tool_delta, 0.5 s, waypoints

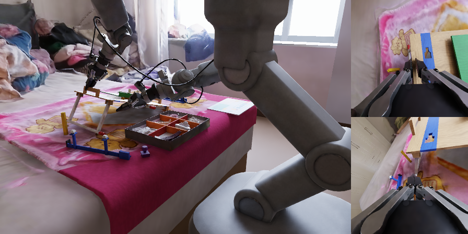R -239 357 1103, -90 44 0, 29 58 76, 0. L -397 296 1231, -55 83 10, 60 31 74, 9. Camera 466, 0 33 94, 100 0 0

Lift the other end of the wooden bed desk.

R499500500500500500500 L497491509500500499491
